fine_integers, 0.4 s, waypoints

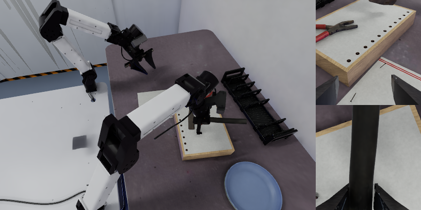R 469 -96 139, 46 -9 -88, -44 -89 -14, 21. L 309 212 153, 48 -80 -37, -86 -52 1, 50. Camera 209 -374 719, 13 55 -82, 97 -23 0
46939,-9560,13915,-29271,7367,-7521,2063,30944,21164,15315,19406,-10852,13040,4958

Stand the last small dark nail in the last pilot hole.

47656,-12348,12215,-32605,4321,-5476,0,30926,21161,15322,19391,-10847,13029,4970
